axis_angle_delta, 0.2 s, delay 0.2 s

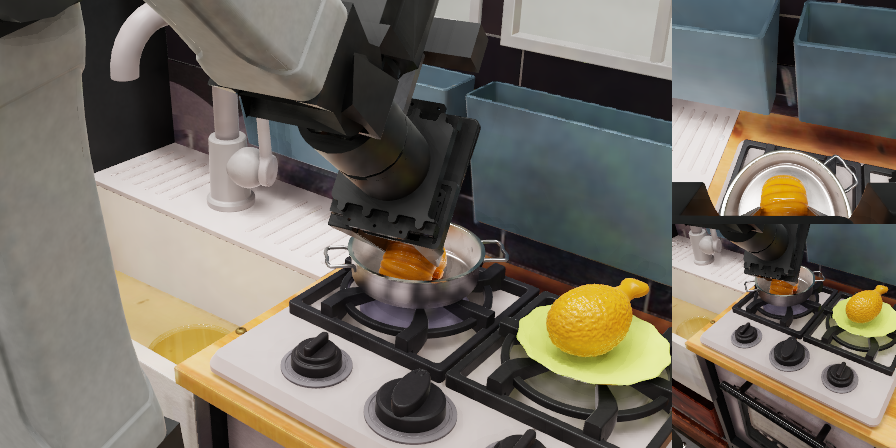R 370 72 53, 76 16 -64, 20 -98 0, 37. Camera -146 -274 398, 69 56 -46, 63 -77 0

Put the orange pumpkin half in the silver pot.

position: 0.0 0.0 0.0; rotation: -0.15 -0.98 -0.15 0.1; gripper: 3.7
